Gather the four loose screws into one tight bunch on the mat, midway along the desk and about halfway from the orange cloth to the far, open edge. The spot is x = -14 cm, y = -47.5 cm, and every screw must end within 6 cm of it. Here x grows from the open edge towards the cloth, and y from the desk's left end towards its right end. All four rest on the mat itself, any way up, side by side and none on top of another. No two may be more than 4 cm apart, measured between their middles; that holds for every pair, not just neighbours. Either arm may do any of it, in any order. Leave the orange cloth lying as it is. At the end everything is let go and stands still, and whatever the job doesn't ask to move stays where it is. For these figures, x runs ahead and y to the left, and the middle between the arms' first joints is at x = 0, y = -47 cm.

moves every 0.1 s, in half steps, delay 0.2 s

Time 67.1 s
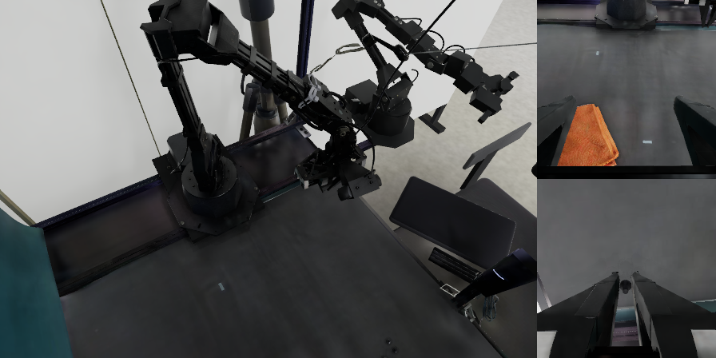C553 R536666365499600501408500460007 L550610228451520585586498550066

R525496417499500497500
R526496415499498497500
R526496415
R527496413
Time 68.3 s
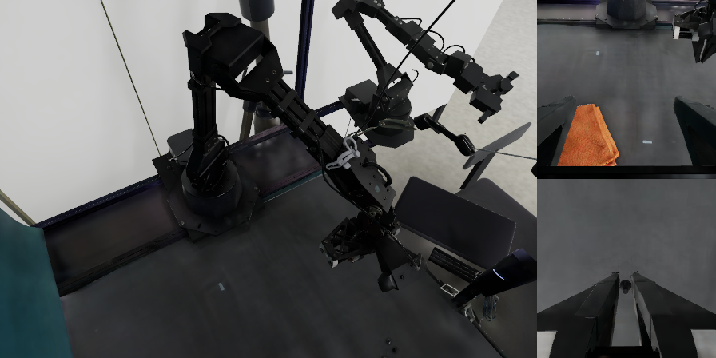C553 R545667323499600501411500455007 L550610228451520585586498550066

R524492410
R524492410498498496500
R523492408
R523492408498496496500
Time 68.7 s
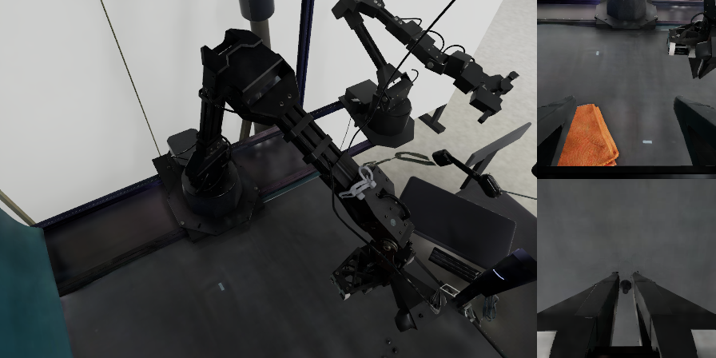C553 R549667309499600502411500454007 L550610228451520585586498550066

R521494407
R521494412
R515492437
R514498446
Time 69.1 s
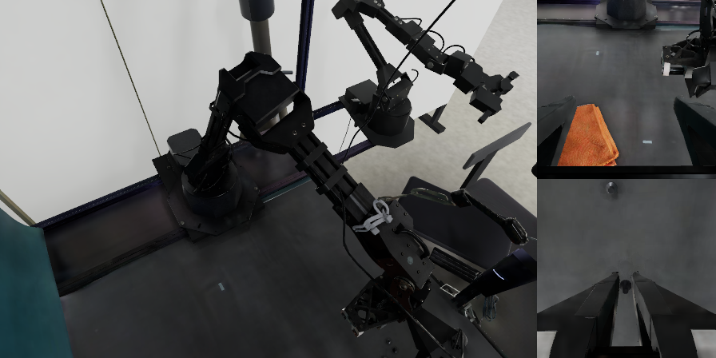C553 R552668295499600502412500452007 L550610228451520585586498550066

R514500450498498496500
R514500450
R509496454
R506500466
